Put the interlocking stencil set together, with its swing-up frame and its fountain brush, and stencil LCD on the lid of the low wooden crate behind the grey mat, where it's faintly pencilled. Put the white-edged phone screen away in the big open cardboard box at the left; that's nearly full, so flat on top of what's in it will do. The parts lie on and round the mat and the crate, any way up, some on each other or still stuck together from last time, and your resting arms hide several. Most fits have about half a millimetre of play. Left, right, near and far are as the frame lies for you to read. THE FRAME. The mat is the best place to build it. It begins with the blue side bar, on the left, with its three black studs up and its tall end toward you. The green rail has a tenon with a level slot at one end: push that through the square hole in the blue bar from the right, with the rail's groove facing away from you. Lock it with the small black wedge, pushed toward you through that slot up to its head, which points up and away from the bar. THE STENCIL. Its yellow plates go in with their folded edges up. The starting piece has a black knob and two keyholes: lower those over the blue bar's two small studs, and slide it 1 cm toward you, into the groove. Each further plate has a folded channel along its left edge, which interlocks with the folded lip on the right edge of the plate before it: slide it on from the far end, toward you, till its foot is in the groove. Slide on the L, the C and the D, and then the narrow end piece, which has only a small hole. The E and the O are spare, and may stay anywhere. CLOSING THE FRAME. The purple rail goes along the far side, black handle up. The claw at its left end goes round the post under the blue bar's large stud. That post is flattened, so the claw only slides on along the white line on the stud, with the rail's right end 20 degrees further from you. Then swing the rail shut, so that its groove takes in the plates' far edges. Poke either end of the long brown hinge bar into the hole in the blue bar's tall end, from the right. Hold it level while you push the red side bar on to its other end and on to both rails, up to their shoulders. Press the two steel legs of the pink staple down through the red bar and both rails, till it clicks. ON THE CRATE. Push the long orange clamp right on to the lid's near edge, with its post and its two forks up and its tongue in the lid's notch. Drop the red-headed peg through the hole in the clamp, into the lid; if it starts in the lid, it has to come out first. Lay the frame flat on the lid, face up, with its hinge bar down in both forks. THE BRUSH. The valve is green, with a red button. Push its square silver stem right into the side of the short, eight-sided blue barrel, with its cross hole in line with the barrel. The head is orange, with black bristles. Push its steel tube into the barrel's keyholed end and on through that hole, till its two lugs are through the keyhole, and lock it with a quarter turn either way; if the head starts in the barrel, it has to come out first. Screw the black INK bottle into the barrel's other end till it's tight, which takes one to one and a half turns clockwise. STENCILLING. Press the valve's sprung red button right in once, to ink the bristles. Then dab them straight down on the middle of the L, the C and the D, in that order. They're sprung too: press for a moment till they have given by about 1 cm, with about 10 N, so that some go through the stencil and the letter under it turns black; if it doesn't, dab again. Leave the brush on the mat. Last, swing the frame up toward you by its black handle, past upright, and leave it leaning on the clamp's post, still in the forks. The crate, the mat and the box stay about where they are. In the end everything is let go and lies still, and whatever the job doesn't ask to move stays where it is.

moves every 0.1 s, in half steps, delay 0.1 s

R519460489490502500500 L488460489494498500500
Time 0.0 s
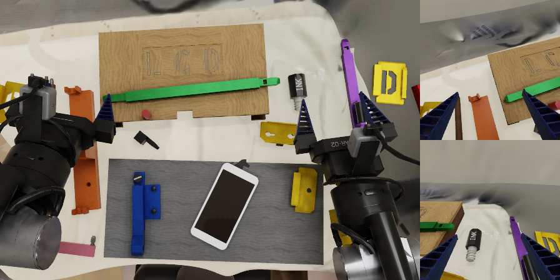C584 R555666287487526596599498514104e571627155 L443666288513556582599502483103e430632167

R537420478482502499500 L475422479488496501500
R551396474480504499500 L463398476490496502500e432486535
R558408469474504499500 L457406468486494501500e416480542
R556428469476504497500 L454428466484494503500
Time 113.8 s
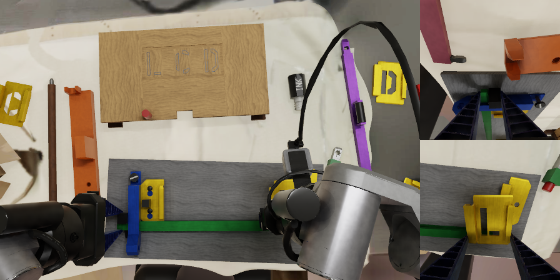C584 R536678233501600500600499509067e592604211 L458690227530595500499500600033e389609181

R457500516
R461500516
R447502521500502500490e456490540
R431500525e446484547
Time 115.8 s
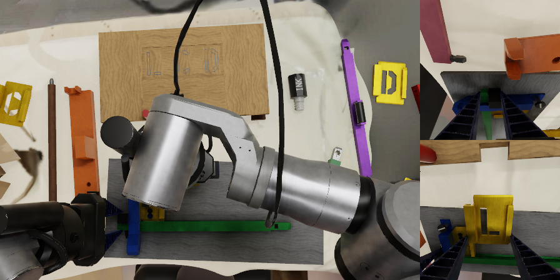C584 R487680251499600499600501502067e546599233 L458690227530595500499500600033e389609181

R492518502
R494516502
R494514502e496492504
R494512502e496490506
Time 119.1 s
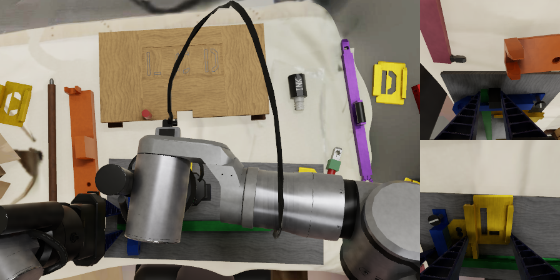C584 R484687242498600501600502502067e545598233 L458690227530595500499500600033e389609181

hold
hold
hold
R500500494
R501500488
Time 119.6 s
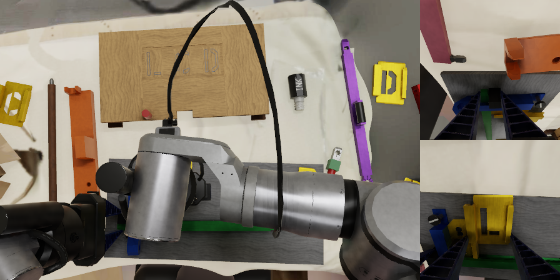C584 R484687242498600500600502502067e545598233 L458690227530595500499500600033e389609181

R501500486
R501500484
R501500484
R501500486
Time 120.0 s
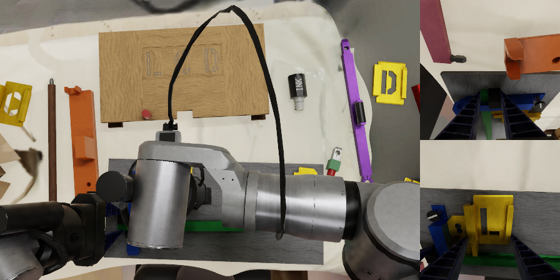C584 R484687240498600501600502502067e546599233 L458690227530595500499500600033e389609181

R501500486
R501500482500500498490
R501500486
R499500486
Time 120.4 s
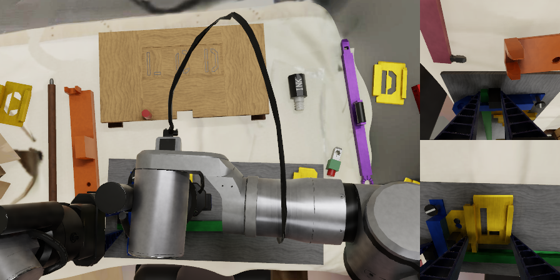C584 R484687238498600501600502502067e546599232 L458690227530595500499500600033e389609181

R501500484
R501500486e500492506
R501500486e500490506
R501500484
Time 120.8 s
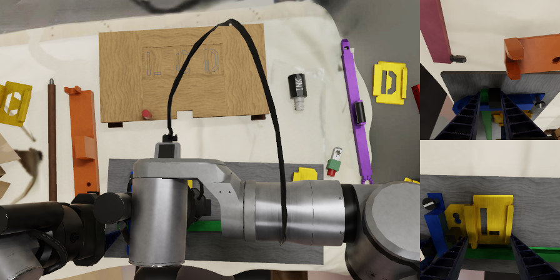C584 R484688235498600501600502502067e546599233 L458690227530595500499500600033e389609181

R501500486
R501500488
R501500484
R501500486
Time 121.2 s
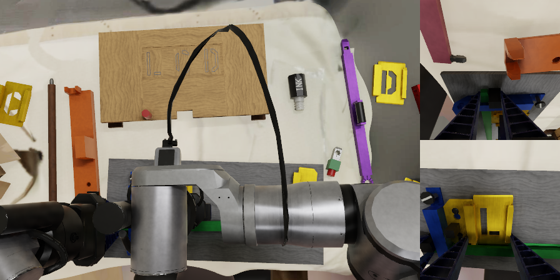C584 R484688233498600501600502502067e546598233 L458690227530595500499500600033e389609181

R500500492
hold
hold
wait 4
R500500498500502500514
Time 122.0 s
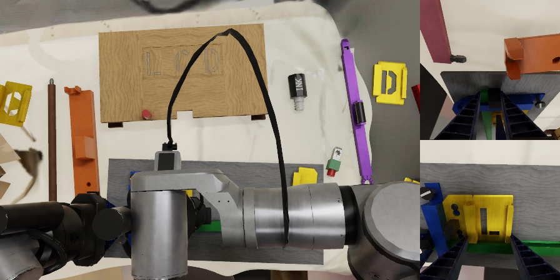C584 R484688232498600501600502502067e547599233 L458690227530595500499500600033e389609181

R500500498500502500507
hold
hold
hold
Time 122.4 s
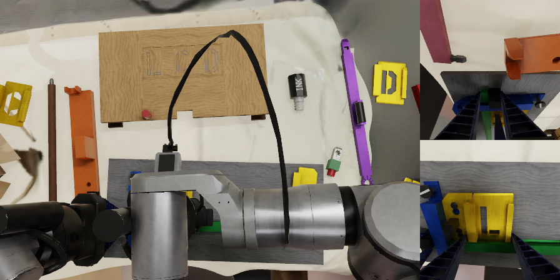C584 R484688231498600501600502501074e547599233 L458690227530595500499500600033e389609181

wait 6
R502484502 L500500500500500500514
R502470502 L500500500500500500514
R498452502 L488466501500500500512
R498442500498498500500 L478434503
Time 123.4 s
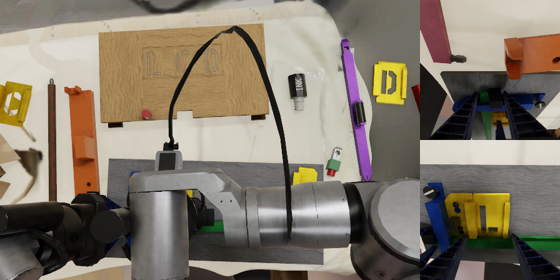C584 R484683232499600501600501501074e548597233 L458688227531595500499501600044e388607181

R498462502498530502462 L463432516508512502540
R498488502498564502462 L459444524512524505540
R502500496498560500476 L463458526510520504530
R498500496498564500495 L463460530510522504511
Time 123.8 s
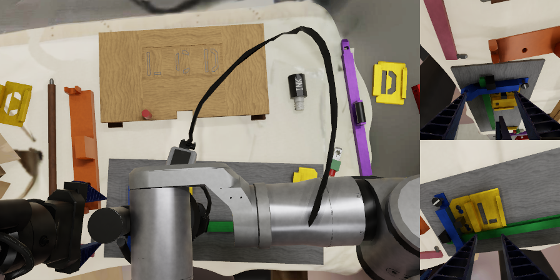C584 R484677232499600500595501468036e550597234 L451675231530596502511495599086e382598184

R498500496498578500500 L456456532512528505500
R500500498498556500500 L465468530512518505500
R500498496498558502500 L465470530512520505500e492480506
R500498498500582500500 L458464534512528505500e490474508
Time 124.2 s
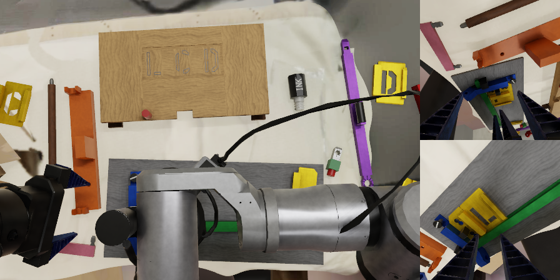C584 R484677232499600500571501430036e552600232 L444668236528596504527489596088e379591186

R500500496498554500500 L465474528508516506500
R525500489498522510500 L469480527508516506500
R555500489499520518500 L465476528510526504500
R555502489497516516500 L465478530510520504500
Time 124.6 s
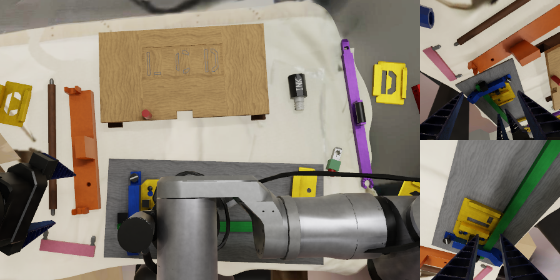C584 R488677232495600501542503409036e560603229 L438663241526596506543483589088e378587187

R549500484497514518500 L467484530510518506500
R559500487497518520500 L462484532510524506500
R555500487495516516500 L467486528508520504500
R551498488495514516500 L469490531508520506500
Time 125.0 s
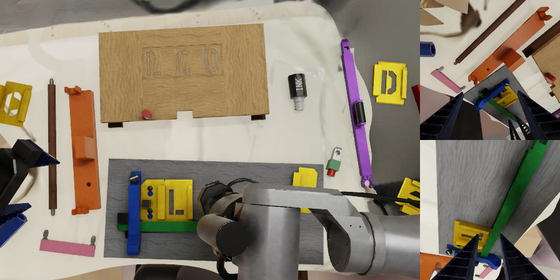C584 R502678230482598500529505404036e583603219 L430659248524597509559478578088e377583189

R559498487495518520500 L464490532510526506500
R555502489495516516500e575490434 L469492529508520506500
R551500486495514516500e567484431 L469496529508518506500
R559498489493518520500 L466500534510524506500
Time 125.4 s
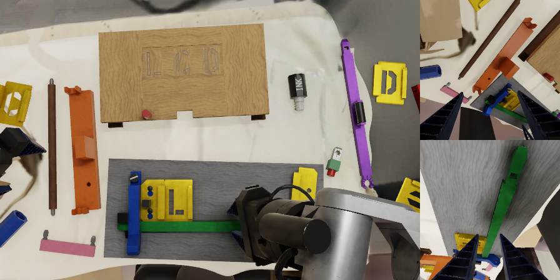C584 R511678228471596500518506402036e598600209 L425657253522597511571477567088e377582191

R557502491493516514500 L471502529508520506500
R555502491493516516500 L473504529508520506500
R559500489493518520500 L468508535508526506500
R560504493493516514500 L472508531508520506500
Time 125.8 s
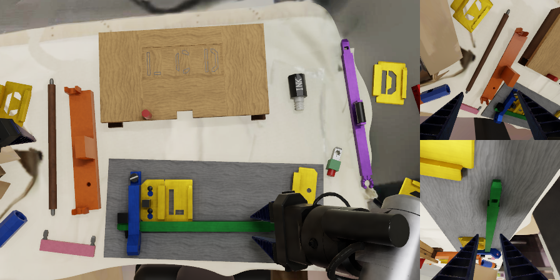C584 R523677226458591499506502400036e609593197 L419658259520597513583476551088e378582194

R528502497496508506500 L470512533508520508500
R508502502 L466518542510530510500
L462526548512532511500
L464532548510532510500
